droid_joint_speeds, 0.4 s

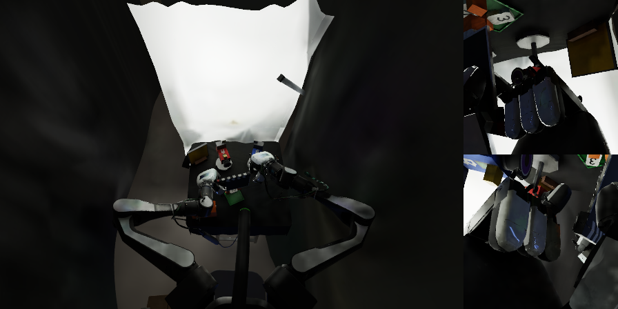R joints -11 -57 53 -58 -15 13, 436 -67 141, -24 64 -73, -95 -30 5, 30, tips 33 98 65, 35 44 71, 21 72 4, 37 72 -9, 51 70 -22. L joints 24 -58 30 88 71 -80, 387 72 123, 21 -82 -53, 96 28 -6, 3, tips 28 -86 78, 25 -56 79, 14 -73 20, 29 -74 7, 44 -78 -6. Camera -118 18 1182, 54 2 -84, 1 -100 -1

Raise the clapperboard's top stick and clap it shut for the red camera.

[-0.06, -0.11, -0.02, -0.35, -0.08, 0.38, 0.62, 0.000, 0.000, 0.000, 0.000, 0.000, 0.000, 0.000, 0.000, 0.000, 0.000, 0.000, 0.000, 0.000, 0.000, 0.000, 0.00, 0.00, 0.00, 0.00, 0.00, 0.00, 1.00, 0.000, 0.000, 0.000, 0.000, 0.000, 0.000, 0.000, 0.000, 0.000, 0.000, 0.000, 0.000, 0.000, 0.000, 0.000]
